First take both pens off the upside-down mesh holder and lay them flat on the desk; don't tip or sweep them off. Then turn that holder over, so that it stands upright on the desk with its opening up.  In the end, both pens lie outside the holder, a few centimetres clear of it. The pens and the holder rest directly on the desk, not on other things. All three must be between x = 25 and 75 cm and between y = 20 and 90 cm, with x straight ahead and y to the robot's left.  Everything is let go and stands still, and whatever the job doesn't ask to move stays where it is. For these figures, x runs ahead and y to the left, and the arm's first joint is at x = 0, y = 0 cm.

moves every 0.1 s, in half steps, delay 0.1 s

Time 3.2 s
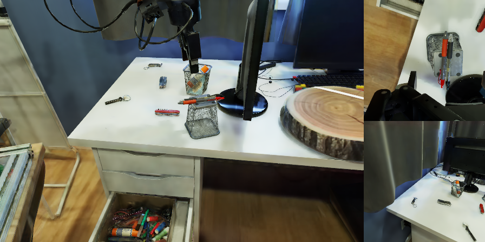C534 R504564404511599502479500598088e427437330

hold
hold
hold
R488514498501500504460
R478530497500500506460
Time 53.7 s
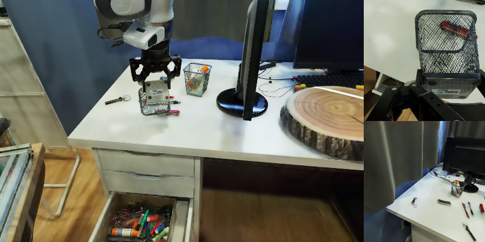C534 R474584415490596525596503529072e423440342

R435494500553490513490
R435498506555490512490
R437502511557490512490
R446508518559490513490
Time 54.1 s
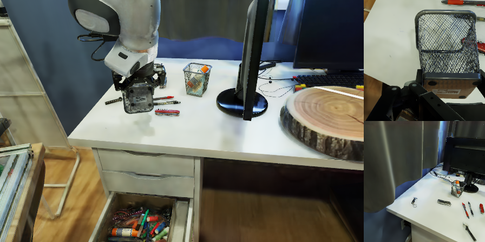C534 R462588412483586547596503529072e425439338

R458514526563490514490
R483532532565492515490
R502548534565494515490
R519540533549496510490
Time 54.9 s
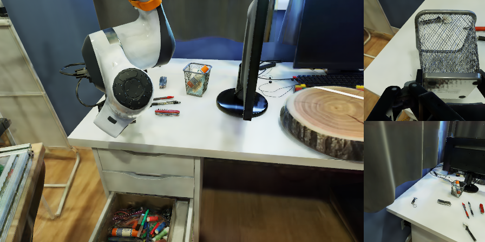C534 R451599411470556577594505533072e443450338

R537524535526498498490
R538520531520498498490
R536516531518500497490
R535514528518500495490
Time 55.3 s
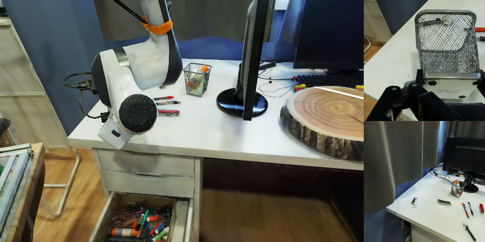C534 R452604412469552580594505533072e449456340

R536512526518498495490
R536512524516498495490
R537514522515500494490
R535510522514500496490
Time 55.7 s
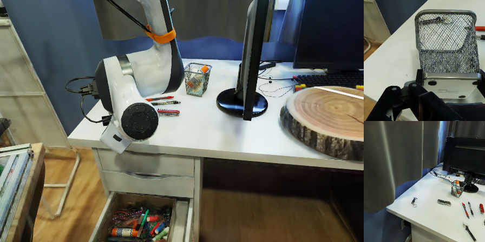C534 R452606413469550581594504533072e451458341

R536506520512500495490
R534506519512500495490
R534504519510498495490
R534504519510498495490
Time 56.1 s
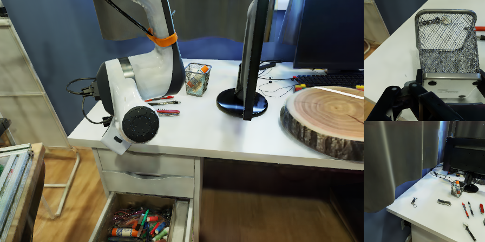C534 R452606413469549581594505533072e452460341

R534504517510498495490
R529502516510498495516
R515502511508498496516
R504500506504498499516
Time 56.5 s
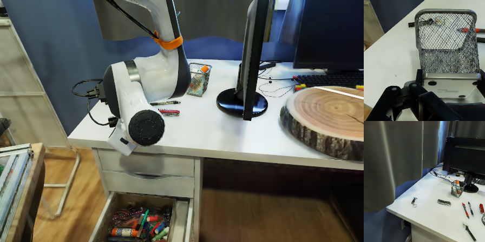C534 R456607415471547583594501533077e453461341

R497498503502498501511
R494496500
R494496498
R495498496
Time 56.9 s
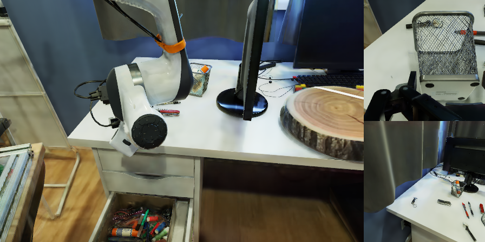C534 R456607416470545584594501533088e454462341

R495498496
R495498496
R497498497
R497498497
R499496497
R499496497
R499496497
R499496497
R499496497
R499496497
R499496497
hold
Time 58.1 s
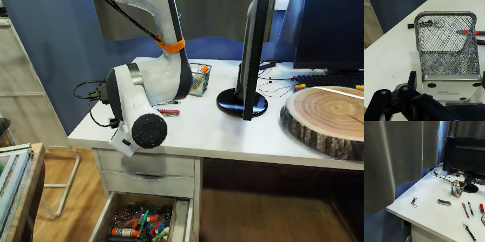C534 R456607416470546584594501534088e454462341

hold
hold
hold
hold
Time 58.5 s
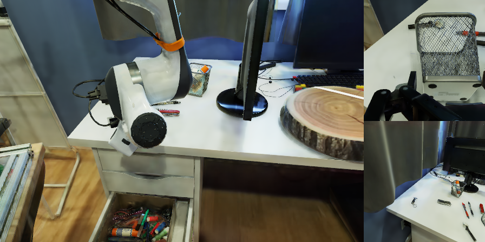C534 R456606415470546584594501534088e453462341

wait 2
R503502499492500498500
R503502497487500494500
R506500494474500489500
R509496492464500486500
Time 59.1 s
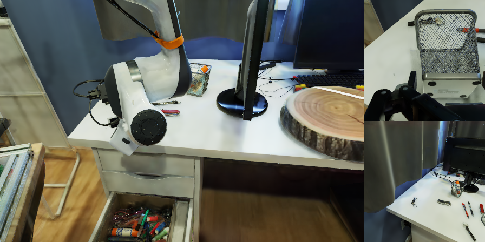C534 R456608414470551581594501534088e451460342

R509492492457500484500
R508486494451500482500
R504486495449500481500
R497490495449500481500
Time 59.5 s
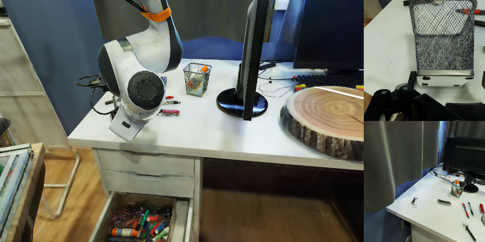C534 R459607413476571566594501534088e442454345

R493494496449500481500
R492500498449500481500
R494504500449500481500
R495506503451500482500
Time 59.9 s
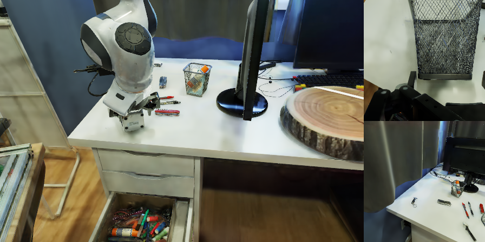C534 R459606412484589543594501534088e432450349

R496508505451500482500
R497510501451502482500
R496512492447502483500
R496512486445502482500
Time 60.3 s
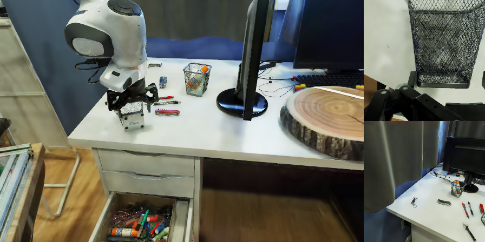C534 R459606414493598520594500534088e421449355

R494512485443502481500
R496514486443502481500
R502520494445502482500
R510526501445500482500
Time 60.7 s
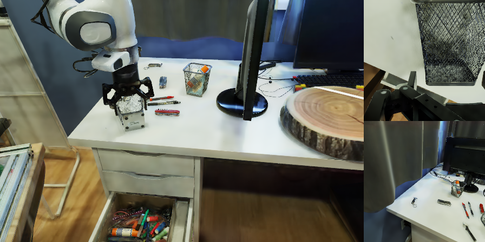C534 R456603412501600494595501533088e405450361

R515530507452498485500
R515530511461498485500
R515530513464498488500
R511528510470498490500
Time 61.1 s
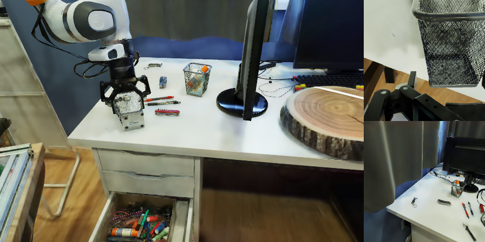C534 R455604413508597475595500532088e396456367

R510526509473496493500
R511524506480496496500
R512520502486496498500
R513518498490496499500
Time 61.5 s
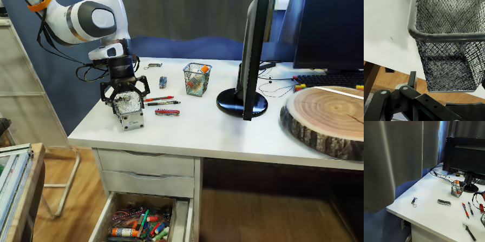C534 R455605415512594468595499532088e393460370

R512516495489496501500
R508516496491496501500
R508516496491496501500
R507516498493496502500
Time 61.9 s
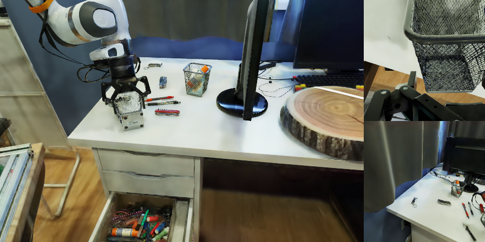C534 R455606415512593466595499532088e393461371

R506514500495496503500
R504508499497498501460
R504504501499498502460
R502500501501498503460
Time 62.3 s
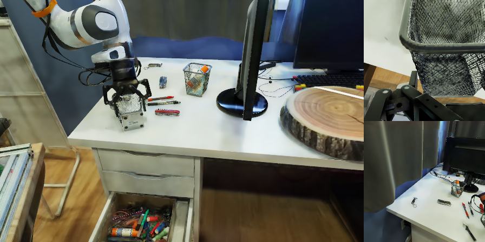C534 R456608415513592464595499533077e392464373

R500498500501500503460
R498498499501500503460
R496498501501500503460
R496498501
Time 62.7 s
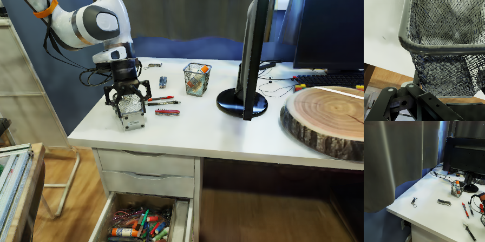C534 R457608414513592464594500533077e393464373

R493498502
R493498502
R493498502
R494498500
R494498500
R494498500
R496498501
R496498499
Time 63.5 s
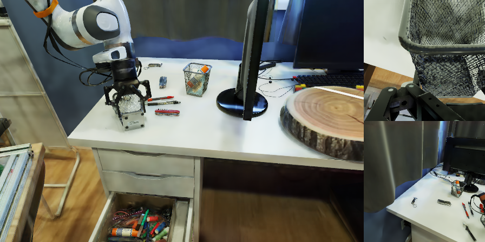C534 R456608415512593464594500533077e393464373

hold
hold
R499498497
R499498497
R499498496
R499498496
R499498496
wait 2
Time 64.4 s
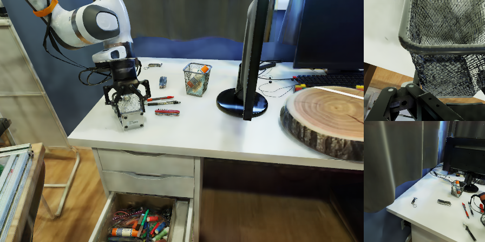C534 R456607415512593464594501533077e393463373

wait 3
R502492501
R502482501
R502468501508500502490
R500458500515500505490
